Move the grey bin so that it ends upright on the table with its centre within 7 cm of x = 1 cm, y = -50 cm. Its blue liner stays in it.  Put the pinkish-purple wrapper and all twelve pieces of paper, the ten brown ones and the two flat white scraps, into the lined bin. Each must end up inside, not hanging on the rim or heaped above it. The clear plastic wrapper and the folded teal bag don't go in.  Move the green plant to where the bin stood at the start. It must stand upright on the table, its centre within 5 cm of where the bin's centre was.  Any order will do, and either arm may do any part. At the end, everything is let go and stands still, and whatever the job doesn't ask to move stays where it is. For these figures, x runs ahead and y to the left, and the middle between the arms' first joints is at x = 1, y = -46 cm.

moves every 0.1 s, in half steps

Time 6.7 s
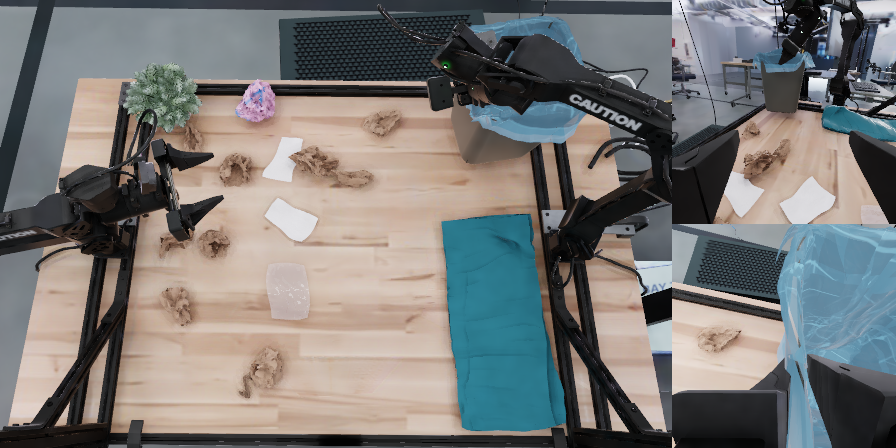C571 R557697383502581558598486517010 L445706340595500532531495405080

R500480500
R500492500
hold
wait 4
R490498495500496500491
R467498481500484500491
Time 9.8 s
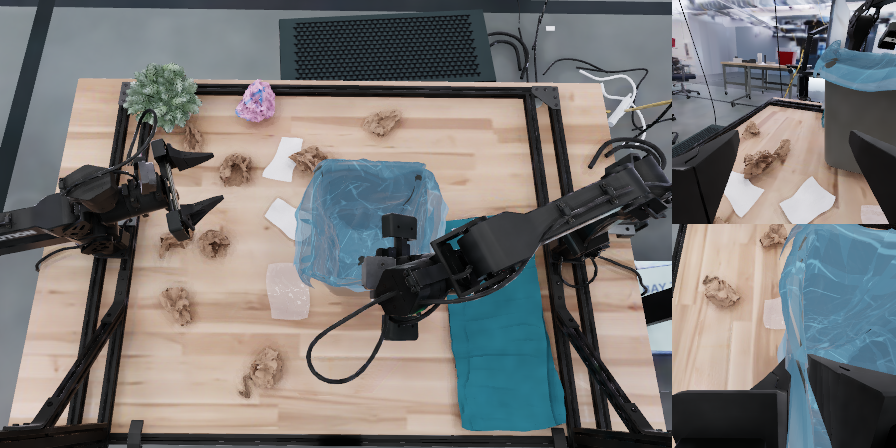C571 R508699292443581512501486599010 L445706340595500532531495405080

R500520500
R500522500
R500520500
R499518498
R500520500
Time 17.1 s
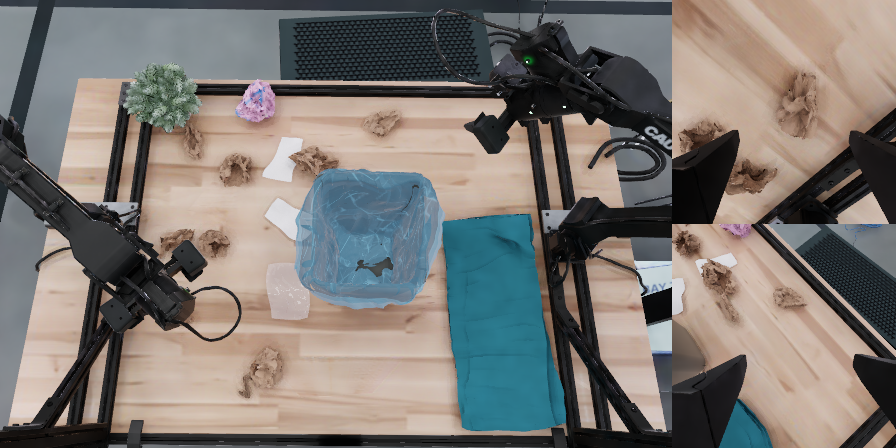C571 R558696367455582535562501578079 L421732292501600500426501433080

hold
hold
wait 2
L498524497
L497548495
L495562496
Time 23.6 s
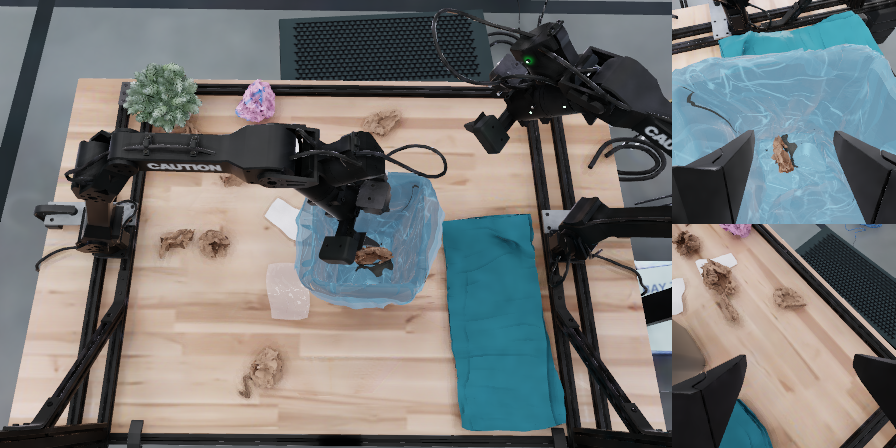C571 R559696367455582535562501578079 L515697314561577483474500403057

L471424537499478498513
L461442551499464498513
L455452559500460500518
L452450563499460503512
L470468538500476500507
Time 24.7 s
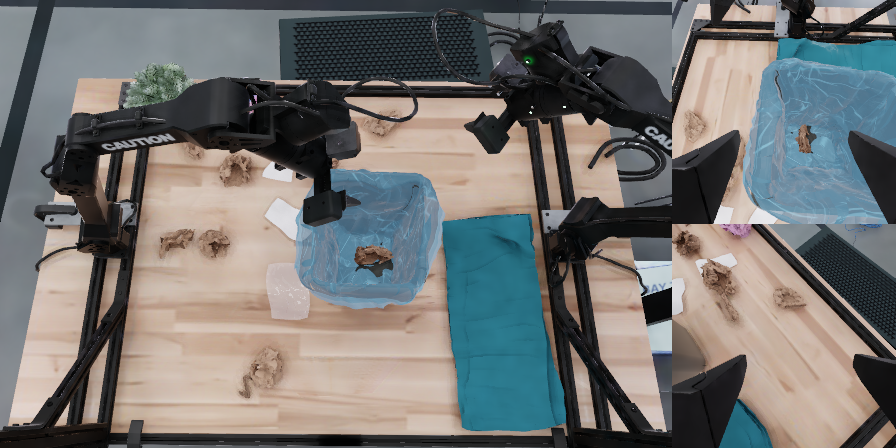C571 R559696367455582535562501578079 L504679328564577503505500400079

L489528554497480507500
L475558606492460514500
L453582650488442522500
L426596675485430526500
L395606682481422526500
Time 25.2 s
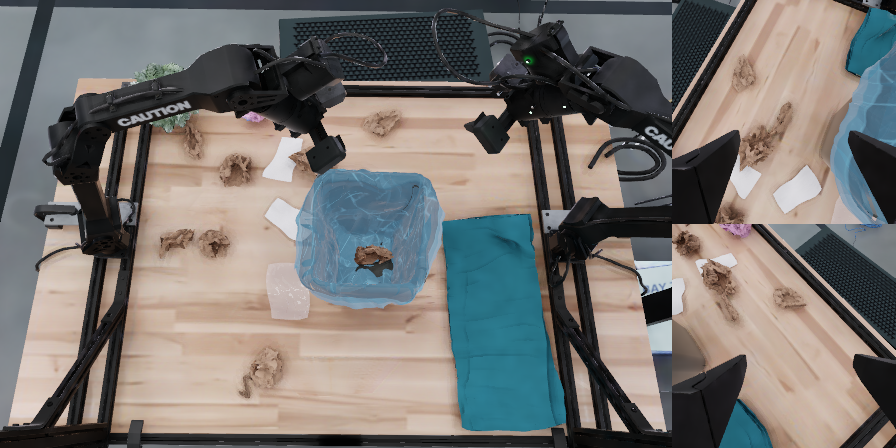C571 R559696367455582535562501578079 L492696360545587520547496412079

L369608675480416524500
L353602654482418523500
L349594624482424521500
L359578591485434517500
L385558558487448513500
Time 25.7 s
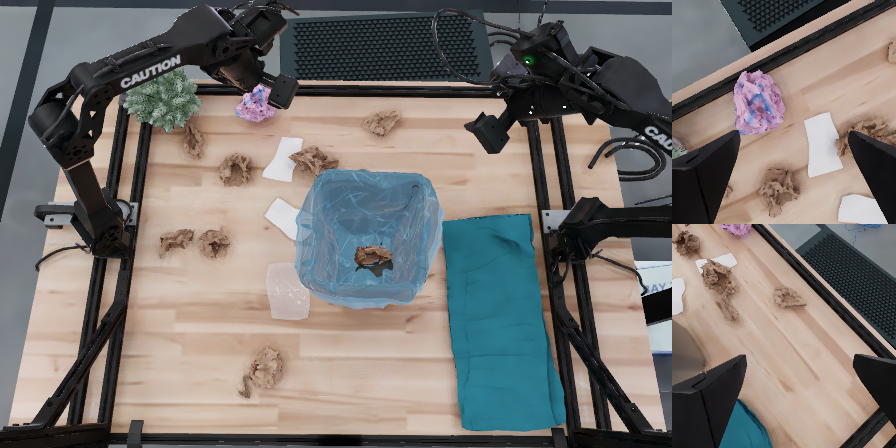C571 R559696367455582535562501578079 L456719392513596525591499459079

L429534530493468507500
L473514510497488502500
L495502503
hold
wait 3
L502526506
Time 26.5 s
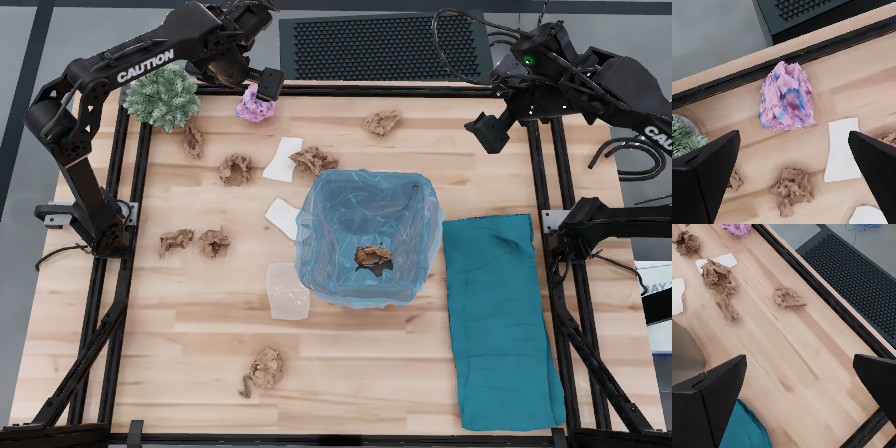C571 R559696367455582535562501578079 L450722394509597524595500468079

L500550514
L502564518
L505562518
L503562517
L505562516
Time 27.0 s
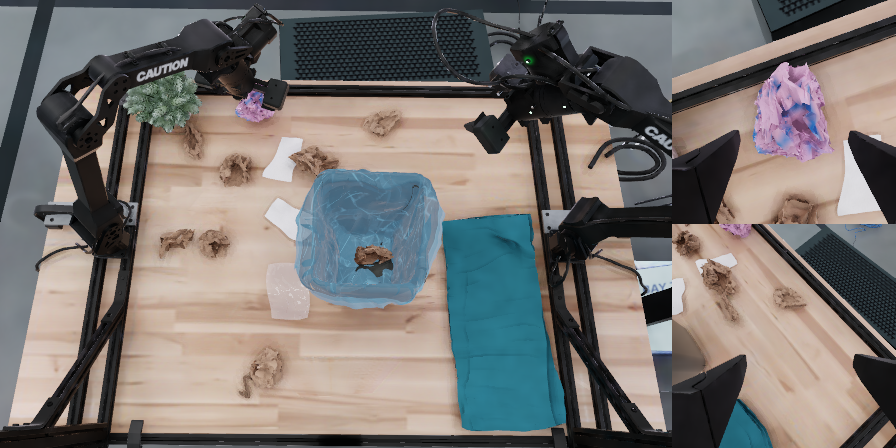C571 R559696367455582535562501578079 L451737398509597524595500468079

L506560517
L508560516
L505556516
L504550514
L503528508501500502460
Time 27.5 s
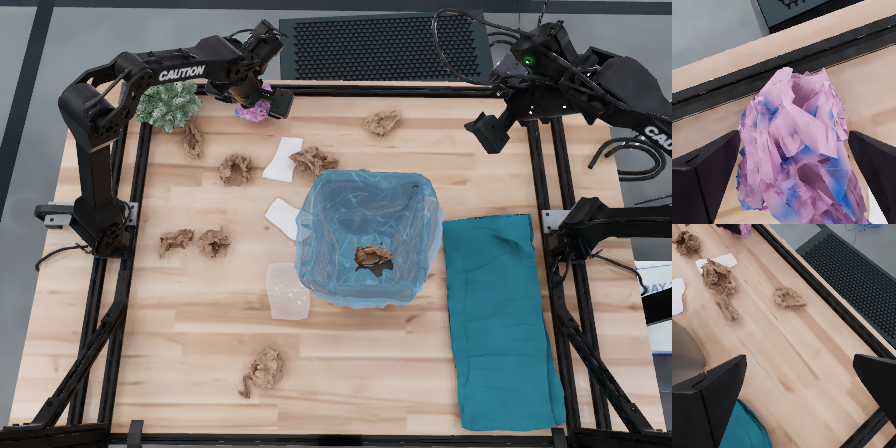C571 R559696367455582535562501578079 L452751402508597524595500468073

L499510503501500502460
L500500500500500500460
L500500500500498500460
L500500500500500500460
L500500500500500500460
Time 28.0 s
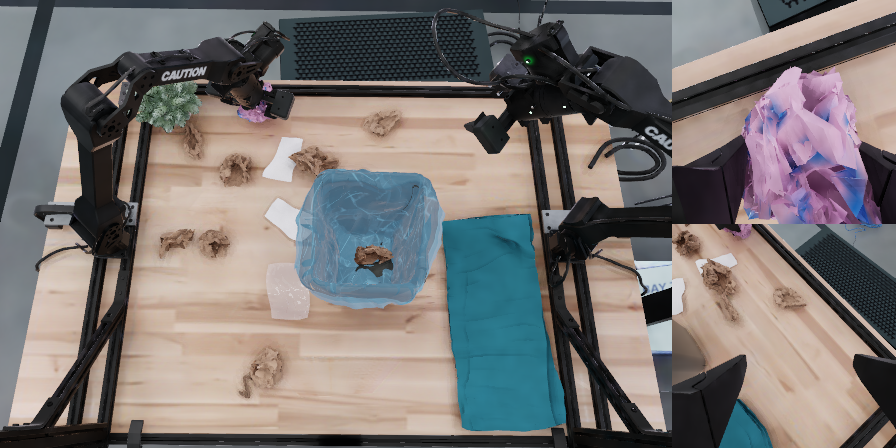C571 R559696367455582535562501578079 L452751402508597524595500468058

L500460500
L499420498
L499396498
L496398498
L498440501
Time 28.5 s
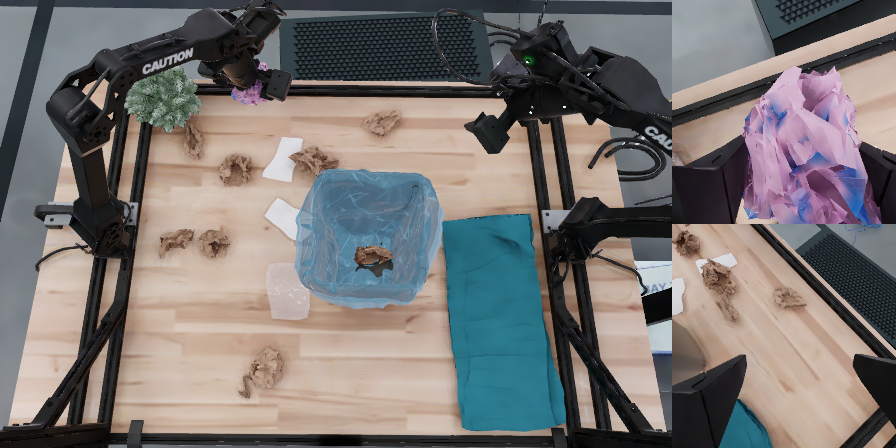C571 R559696367455582535562501578079 L452732402508597524595500468058

L500478500
hold
hold
hold
L522474467504510495490
L542450436507520493490
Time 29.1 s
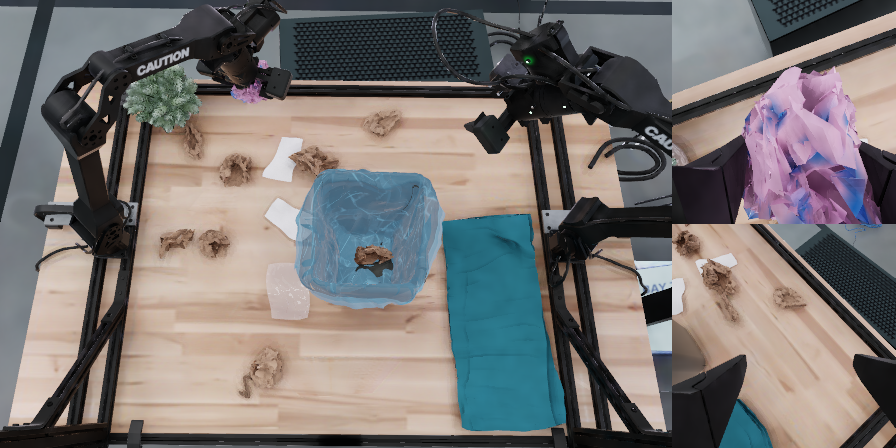C571 R559696367455582535562501578079 L455728398511596526593499464058

L555436418511528491490
L555434418511526491490
L551432420509526492490
L551432420508526490490
L551432420510526489490
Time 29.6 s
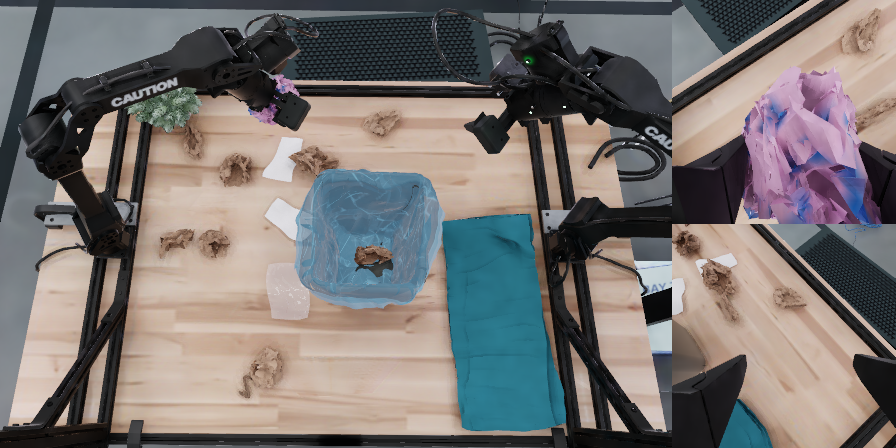C571 R559696367455582535562501578079 L469712378525592529582496443058

L553432419510526489490
L554432421511526491490
L553432422511524491490
L546440431509522492490
L540450439506520491490
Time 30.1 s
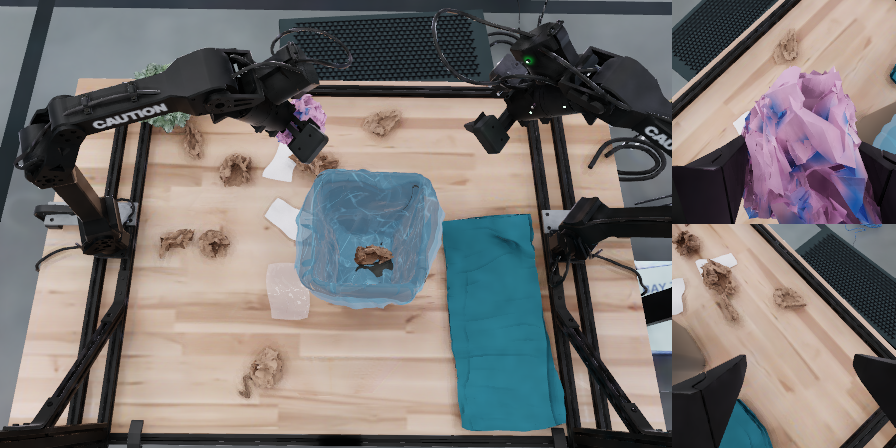C571 R559696367455582535562501578079 L481697360538588530568496427058

L537462446507520493490
L539466445509522492490
L539474445506516494490
L539478445504510495490
L540484444503508498490
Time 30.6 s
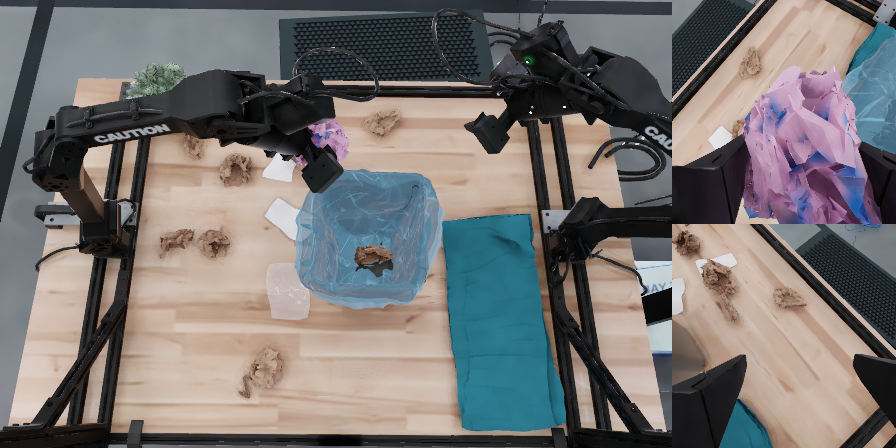C571 R559696367455582535562501578079 L491689346547584528557496418058

L542486443503508498490
L543490445502508496490
L542496443502508496490
L542500443502510496490
L543500445504510495490
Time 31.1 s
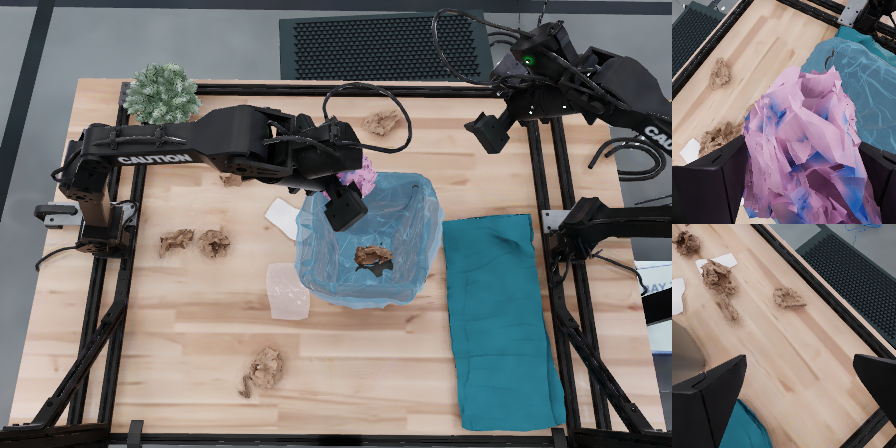C571 R559696367455582535562501578079 L502687330552582526549497413058

L543502445504510495490
L542504443504510495490
L541518448504512495490
L538532452506512494490
L530548462506512494490
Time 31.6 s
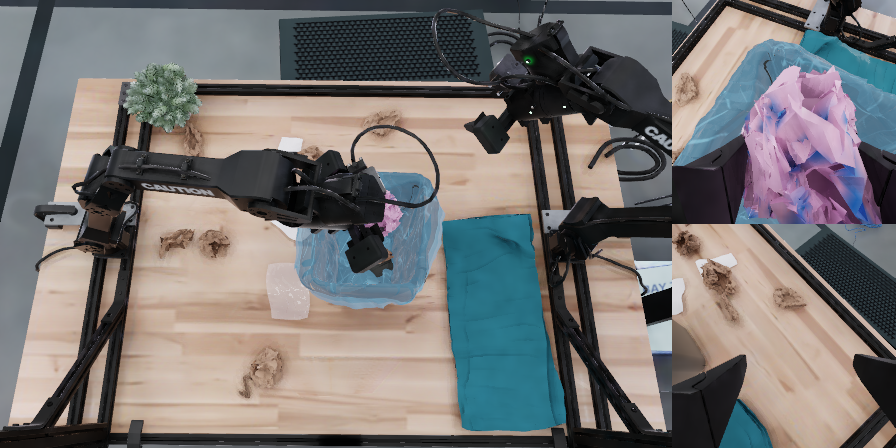C571 R559696367455582535562501578079 L512692317558578524540499408058

L523560473507514496490
L510538486503508498523
L502512496502502499523
L500494500499500498520
L501498502500500500505
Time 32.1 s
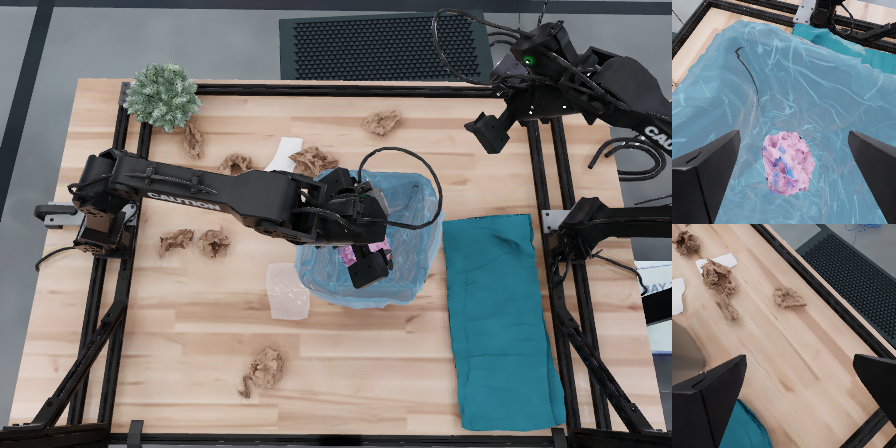C571 R559696367455582535562501578079 L514699314560577523535500406079

hold
hold
hold
L489466505
L479432511
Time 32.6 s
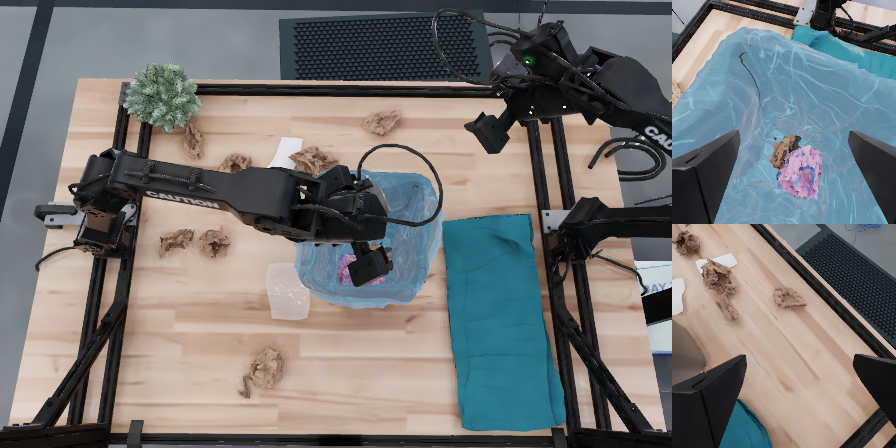C571 R559696367455582535562501578079 L513695315560577523535501406079

L460424523501510497500
L444436531501518494500
L435448536502520496500
L433448535501520497500
L432448538501518497500
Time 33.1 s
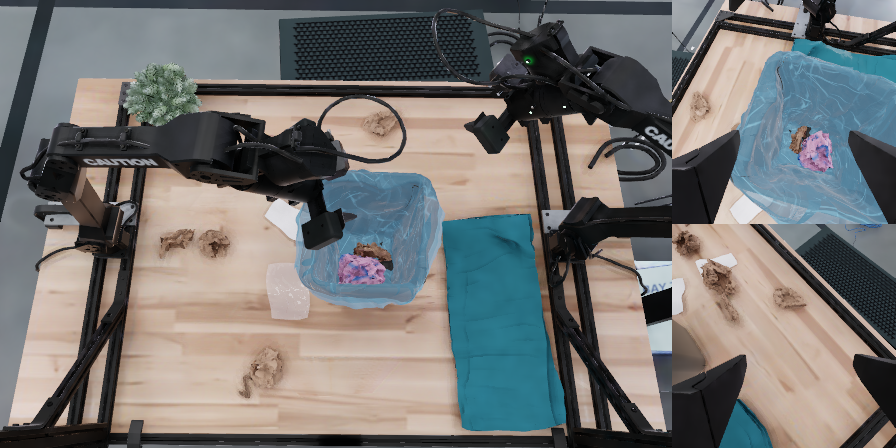C571 R559696367455582535562501578079 L499679323565575514522500402079

L434448537502518496500
L433448535502518496500
L431448537501518497500
L459470521500512500500
L487490506
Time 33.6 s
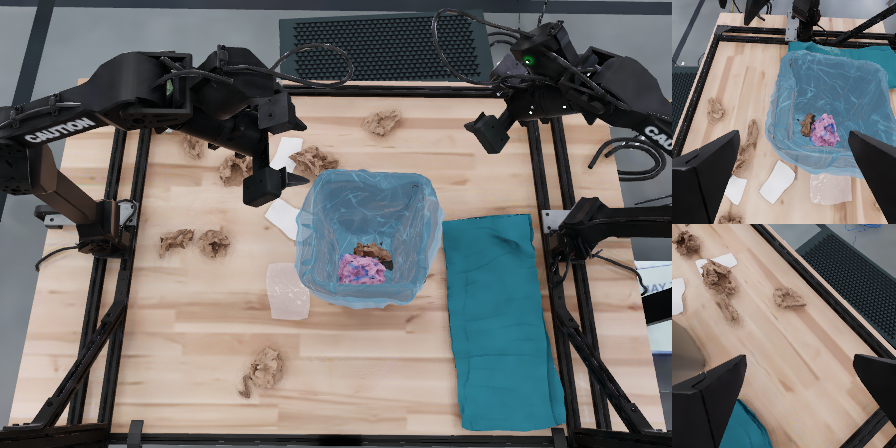C571 R559696367455582535562501578079 L485667331568573506509500400079

hold
hold
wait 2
L499506503
L501524509503506505500
L500548514506514510500
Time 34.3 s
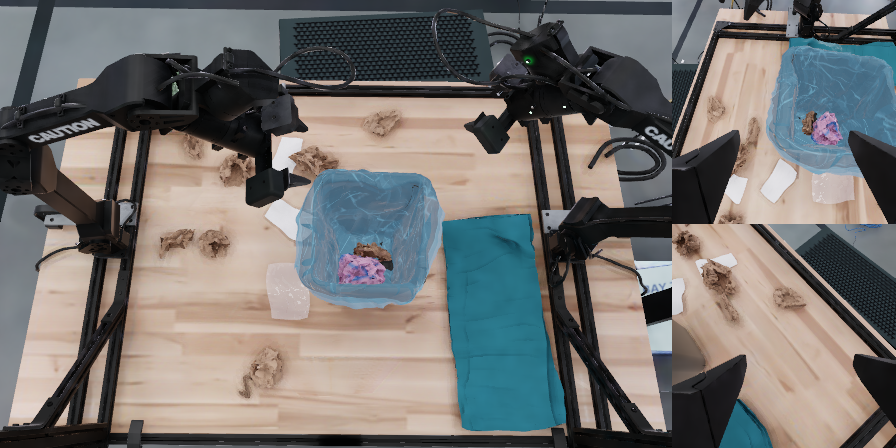C571 R559696367455582535562501578079 L485671332566575506507501400079

L495572522510522515500
L491594527509528518500
L483606530507530519500
L473616529506534520500
L465620527503536517500
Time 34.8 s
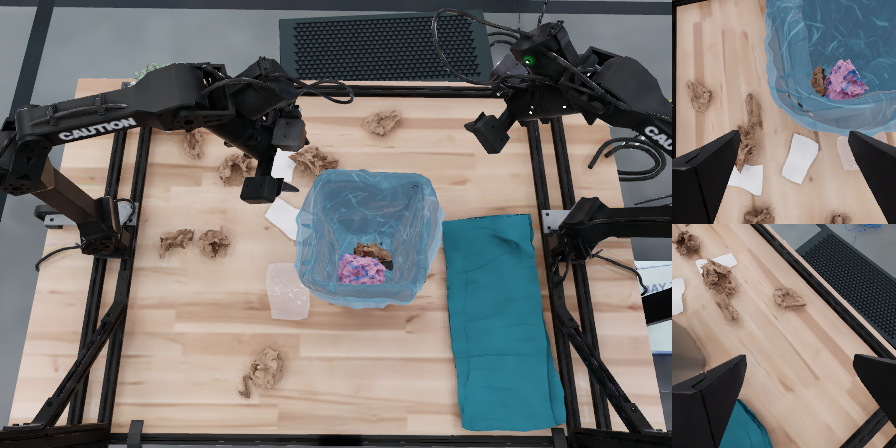C571 R559696367455582535562501578079 L481696339553585495481506402079

L456618523501536513500
L450612518499534510500
L445602511495532508500
L448588504496528505500
L455570500497524502500
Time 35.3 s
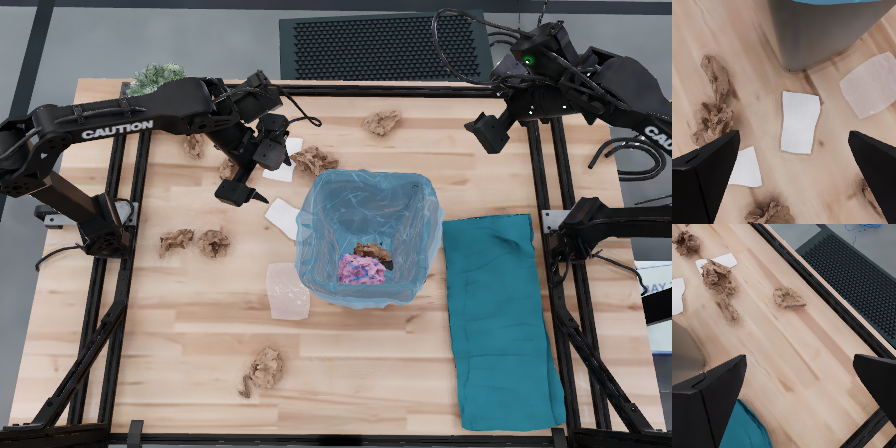C571 R559696367455582535562501578079 L469720343544588481457502410079

L464552499496518500500
L477530498497510499500
L492510498
hold
hold
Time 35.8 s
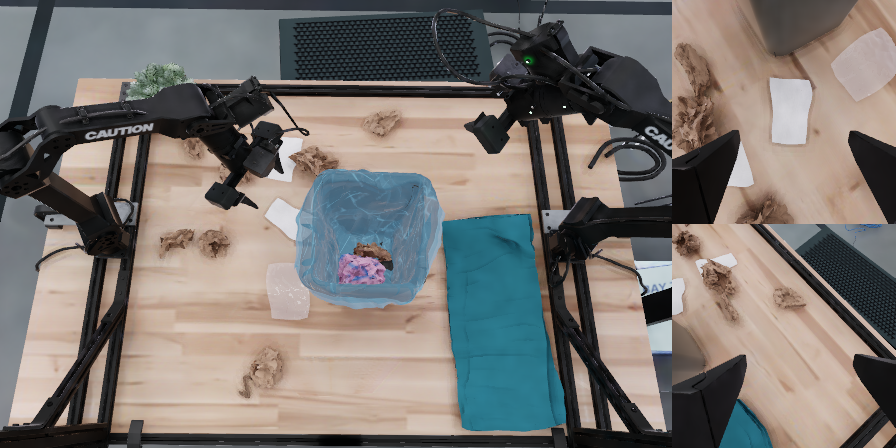C571 R559696367455582535562501578079 L464727342542587476449501414079

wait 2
L507524496
L515550490
L518566487498500501500
L516564488
L516566488
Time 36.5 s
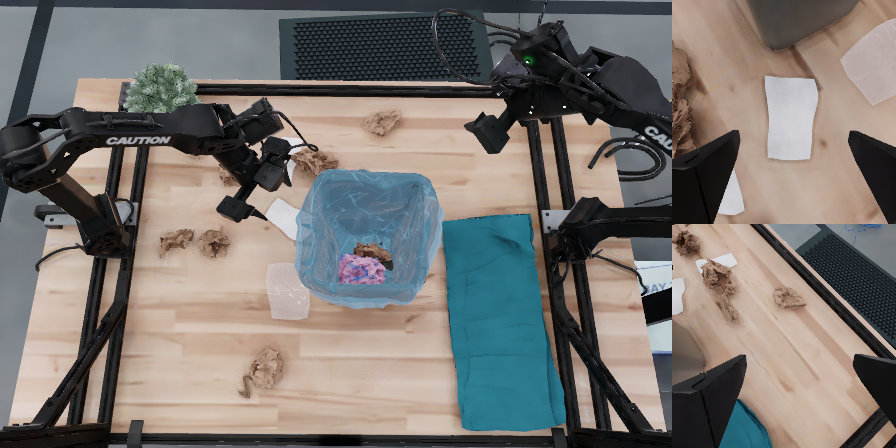C571 R559696367455582535562501578079 L468739340542587476449500414079

L519564488
L518564487498500501500
L518562487
L518552487
L518544487
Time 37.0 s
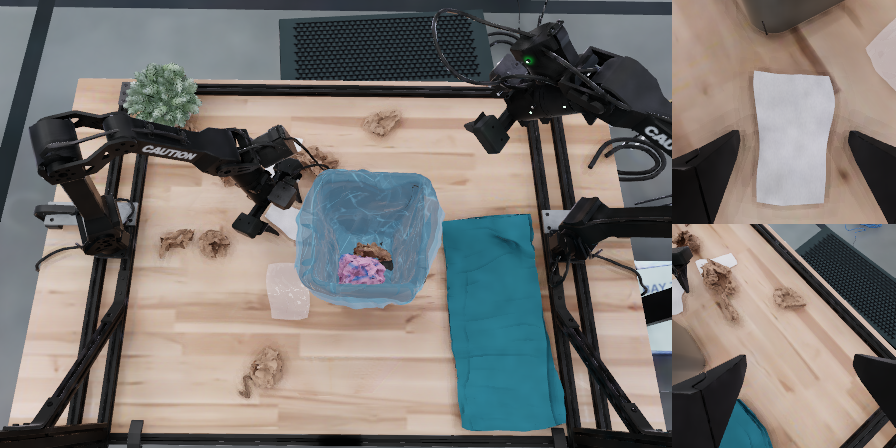C571 R559696367455582535562501578079 L472754337542587475449500414079

L509524492
L501510497
L498502501498500501460
L499502498498500501460
L500502500500500500460
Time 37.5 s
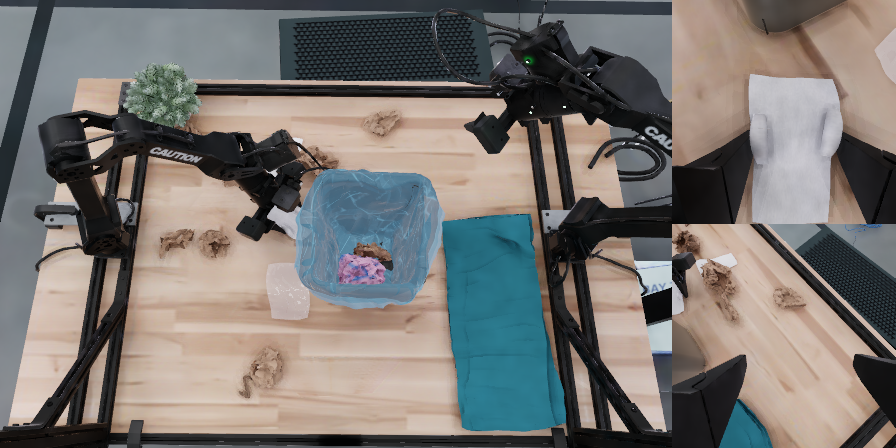C571 R559696367455582535562501578079 L473755336543587475450500413057

L498502497498500501460
L497504499499500503460
L498502501501500502460
L482466509
L464434518
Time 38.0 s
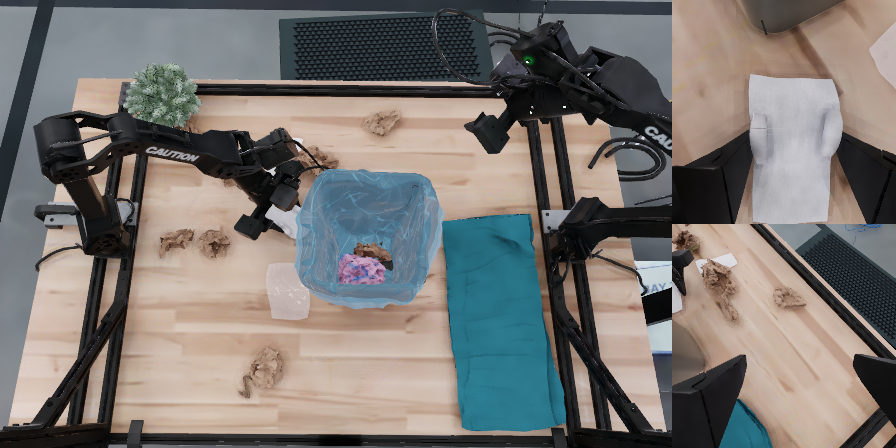C571 R559696367455582535562501578079 L471752337541587475450499414057

L458412527
L458408527
L477442517
L492480505
L503498501
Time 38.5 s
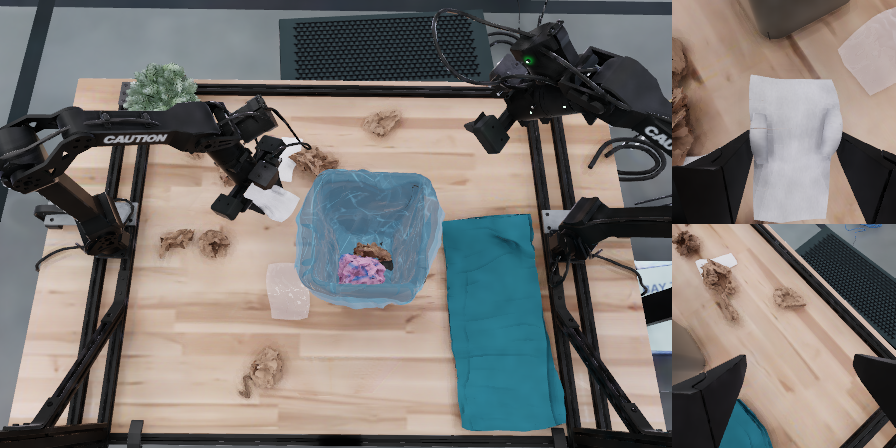C571 R559696367455582535562501578079 L464739341541587475449499414057

hold
L503494501
L503496501
L503496501
hold
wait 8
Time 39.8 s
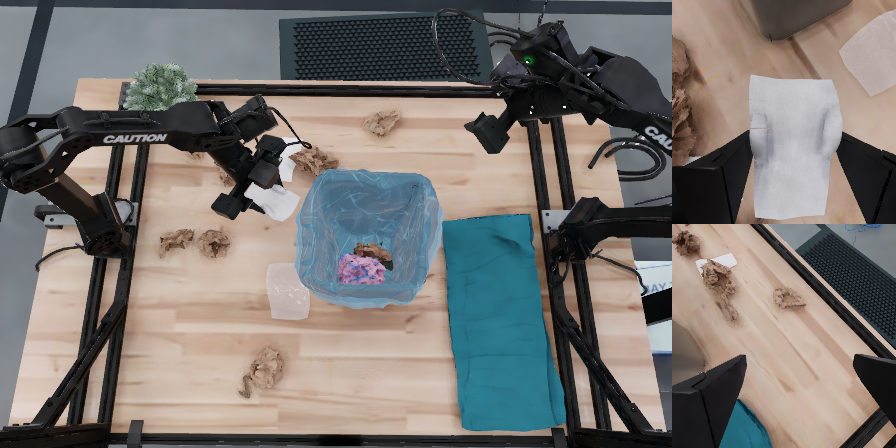C571 R559696367455582535562501578079 L465738341542587475449500414057

L500454500498490497490
L500408500497478492490
L506382498498474489490
L506384494496476490490
L511384491496476490490
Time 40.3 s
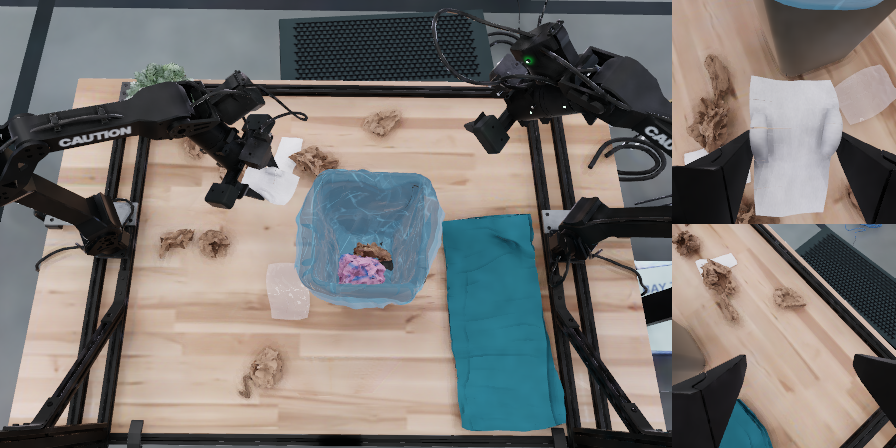C571 R559696367455582535562501578079 L466715341552584481465501406057

L515386490495472492490
L524388485496472490490
L530390484497474492490
L542408476497478492490
L551428468498482494490
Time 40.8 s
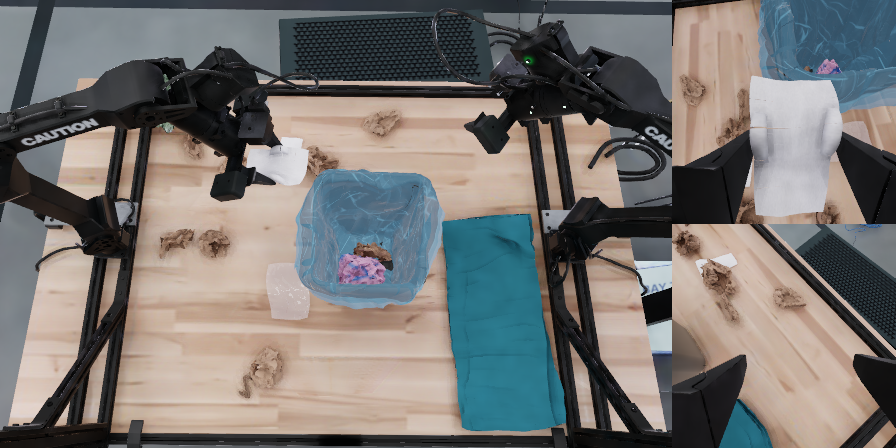C571 R559696367455582535562501578079 L474689336561579492486500401057

L558456464498490497490
L559470465
L559488465500498500490
L560494464
L562498463499496498490
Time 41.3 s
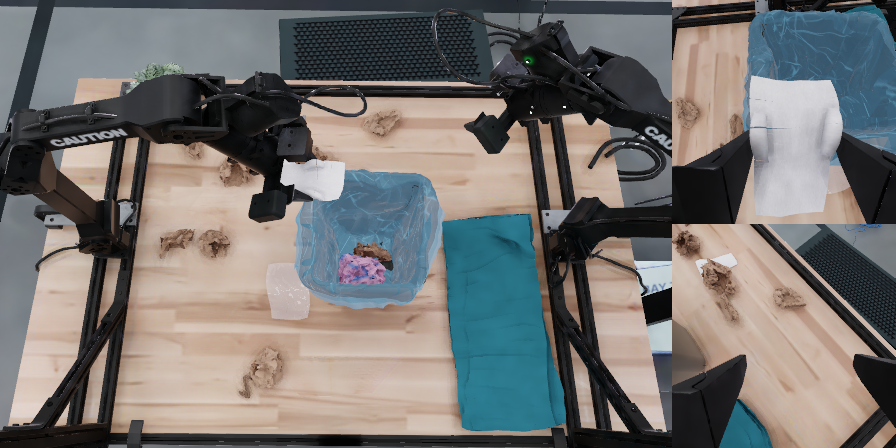C571 R559696367455582535562501578079 L487684328562579494490500401057

L562498463
L562500463
L560500464
L559510465500498500490
L559518465501496497490
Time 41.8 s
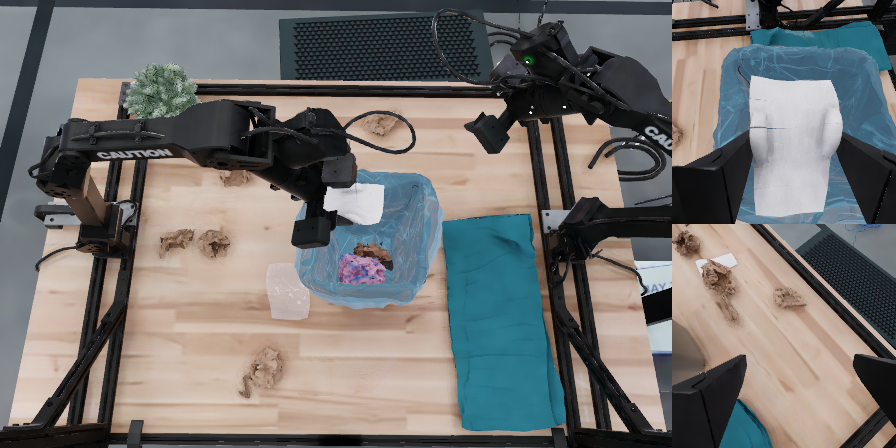C571 R558696367455582535562501578079 L503684319562578494491500400057

L550536471
L542548476
L528562485
L520570490500498500490
L510544494500498500524
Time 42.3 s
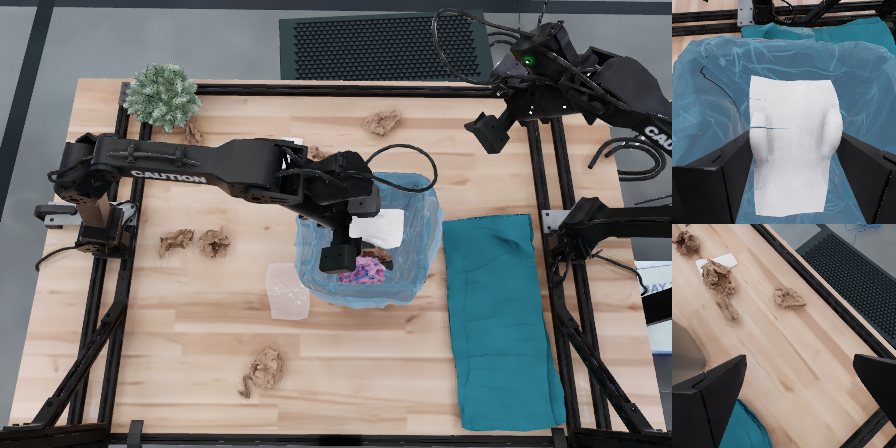C571 R558696367455582535562501578079 L512697313563577496493500400057

L504514500500498500524
L500498500500500500521
L500500500500500500505
hold
hold
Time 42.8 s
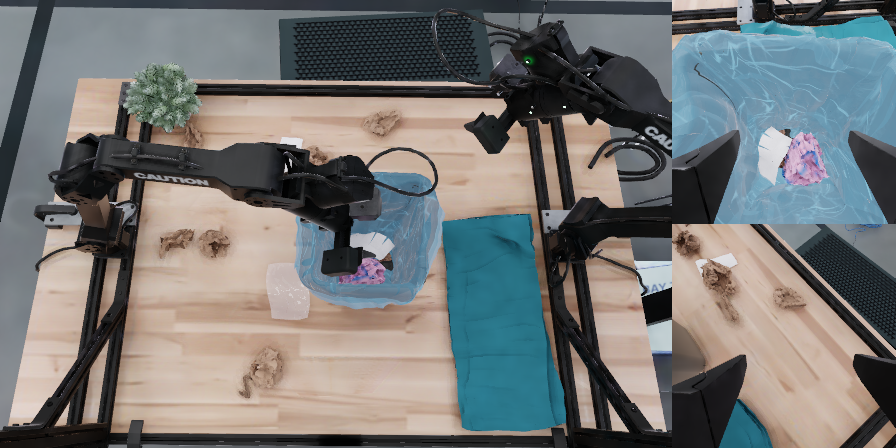C571 R558696367455582535562501578079 L512699313563577496494500400079

hold
L489466502
L478432502
L453426504
L436440507
